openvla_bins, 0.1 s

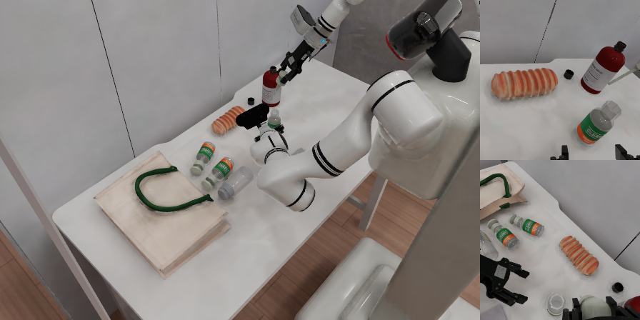R 138 -271 1299, -56 61 56, -19 -76 62, 37. L 93 -86 1307, 6 -17 98, 88 -45 -13, 62. Camera 974, 0 -68 -73

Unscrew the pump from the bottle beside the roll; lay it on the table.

132 130 134 127 126 138 136 123 130 123 122 130 115 254
